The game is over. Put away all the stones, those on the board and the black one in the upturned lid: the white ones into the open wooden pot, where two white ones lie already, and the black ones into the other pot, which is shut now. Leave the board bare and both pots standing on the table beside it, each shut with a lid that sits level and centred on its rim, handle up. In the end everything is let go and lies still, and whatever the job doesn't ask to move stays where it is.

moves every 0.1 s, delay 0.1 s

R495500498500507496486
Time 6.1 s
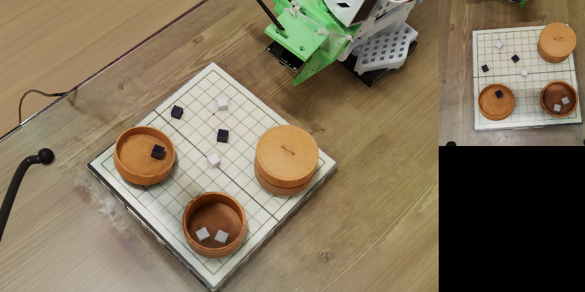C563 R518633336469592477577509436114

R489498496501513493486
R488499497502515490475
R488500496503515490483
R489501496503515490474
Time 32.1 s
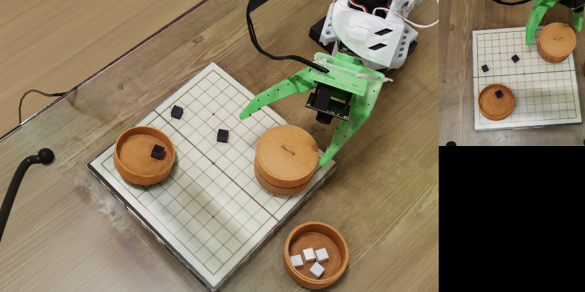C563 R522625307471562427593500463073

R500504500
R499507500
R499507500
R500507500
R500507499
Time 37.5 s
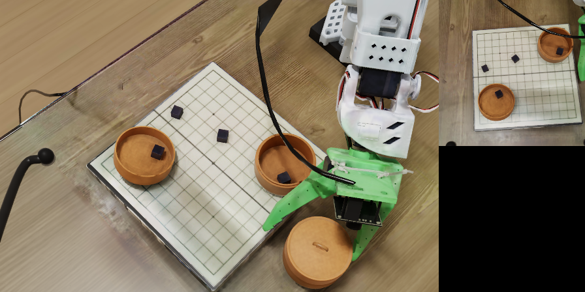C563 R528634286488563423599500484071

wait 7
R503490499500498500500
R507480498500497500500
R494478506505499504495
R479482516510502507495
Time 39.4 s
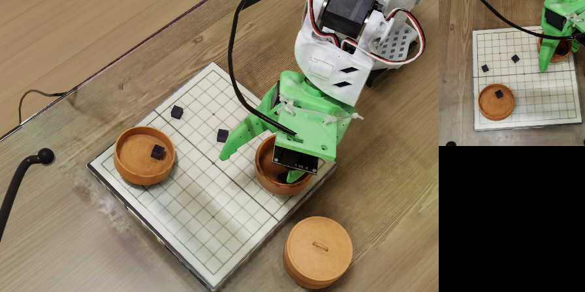C563 R512625303476587458596515477052

R472500527516509495493
R472501527514509494489
R472502527513508493493
R483502517508505495495
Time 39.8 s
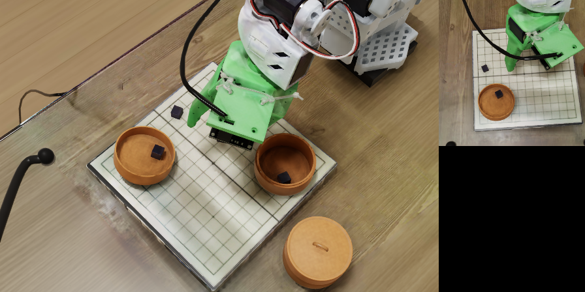C563 R502625314480596480594513470040

R484505516507505494492
R482507519508505493493
R482508519507506493495
R486507515505504494492
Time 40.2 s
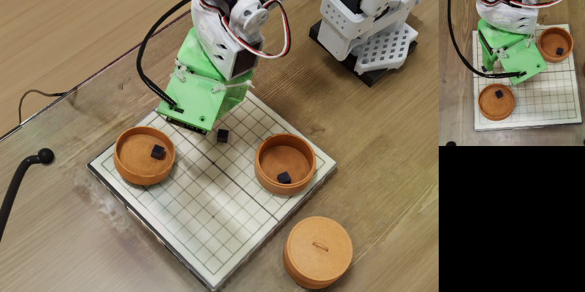C563 R495627321488599492593508464031

R489507512504502495493
R490506510503502496495
R492504509502502496500
R494503508502501497500
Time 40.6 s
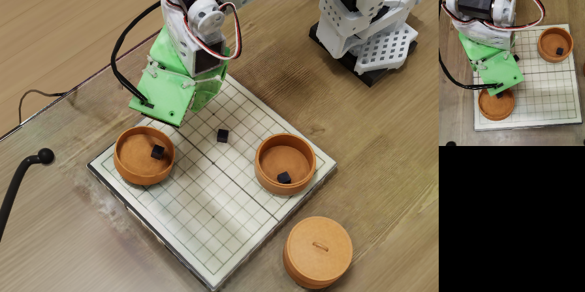C563 R491630325495600497592504462025

R494503507502501497500
R494503506502501497500
R495503506501502498500
R495502506501502498500
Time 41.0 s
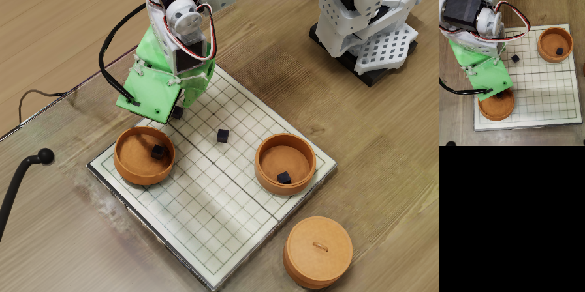C563 R489631327499600499592501461024

R496501504
R498500503
R499499502
R499499502
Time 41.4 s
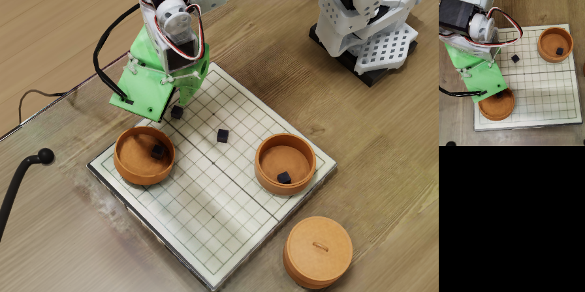C563 R488632328500600500591500459024

hold
hold
hold
hold
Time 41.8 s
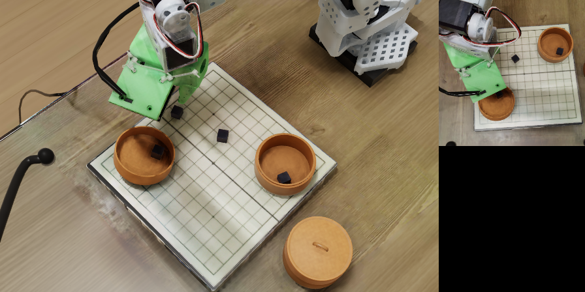C563 R488632328500600500591500459024

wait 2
R502503496500498501500
R503507493499496502500
R503506495500496501500
R503506497
R502508499
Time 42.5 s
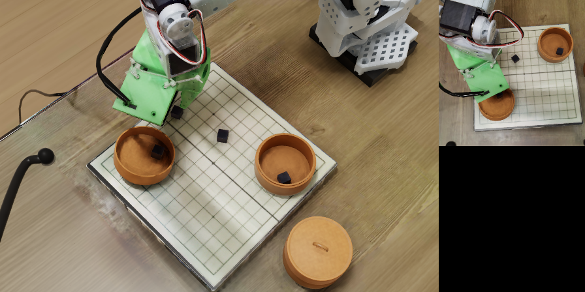C563 R488634328500600500592500461024

R503509499
R503509499501499499500
R502509499
R502507499
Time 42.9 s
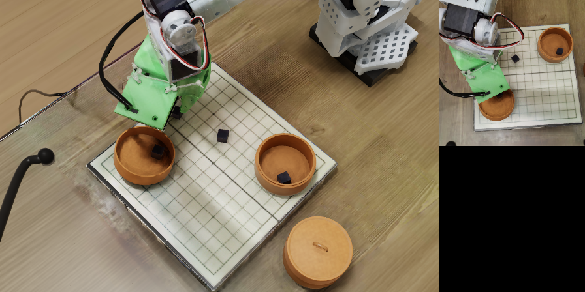C563 R488636327499600499592501461024

R503506500
R503506499
R503505499501500499476
R502504499501500499476
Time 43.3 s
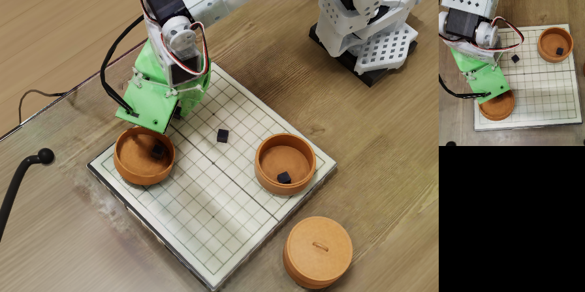C563 R488637327499600500592501462019

R502503500501500499486
R502502499500499499492
R502502499500499499492
R502502499500500499492
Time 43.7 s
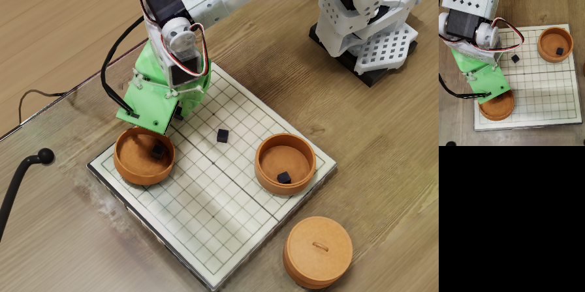C563 R488638327499600500592501462009

R502502499
R502502499
R502502499
hold
R501502500
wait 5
R500490501
R501479501
R510475493
R517473486498499504492
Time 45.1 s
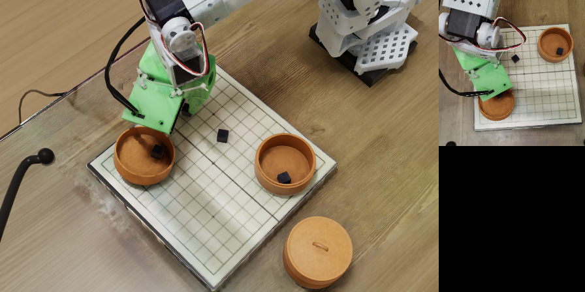C563 R490635327504600502593497463009

R524474484498498503492
R526482483498497503492
R528489480497495504492
R528493480497494504492
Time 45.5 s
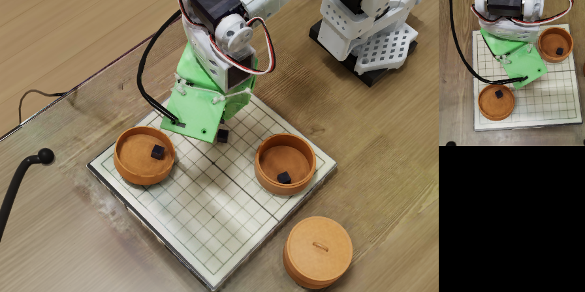C563 R501629321503600502594498467009

R527495481497493504492
R523497484497494503492
R519497486497495503492
R514496488496496503492
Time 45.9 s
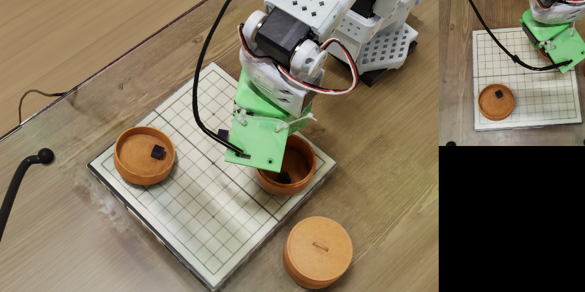C563 R512630315502600503597499476009

R511496490496496502492
R506495493497498502492
R501499496497500502492
R499502497497501502492
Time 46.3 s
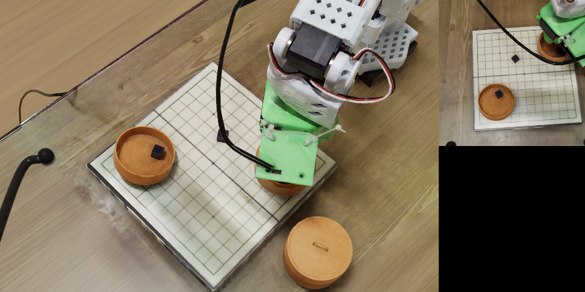C563 R517630312501600503598499481009

R499503498497501501492
R498502498497501502492
R498503499
R498504499
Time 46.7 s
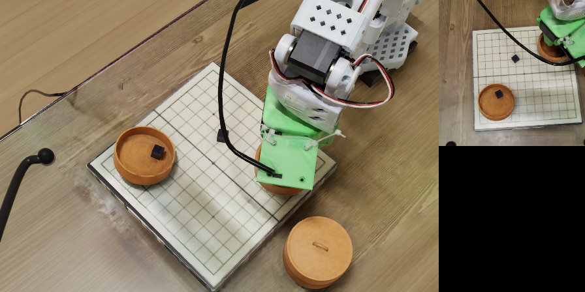C563 R517633312501600501598500482009

R498501498
R498498498498501501514
R498497498498501501507
R498496497498501501505
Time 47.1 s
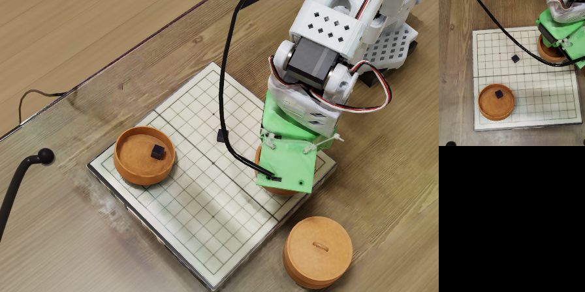C563 R517635312501600502598500482013

R497496498
R497495497497501502500
R498496498
R499498499
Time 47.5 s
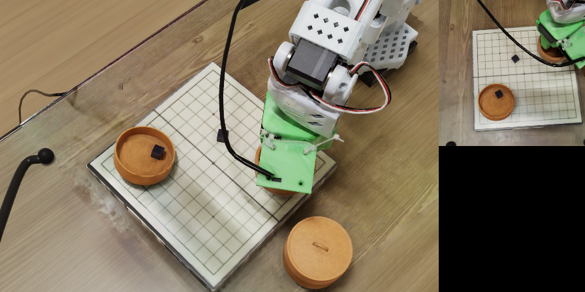C563 R517635312501600502598499481016

R499498499
hold
hold
hold
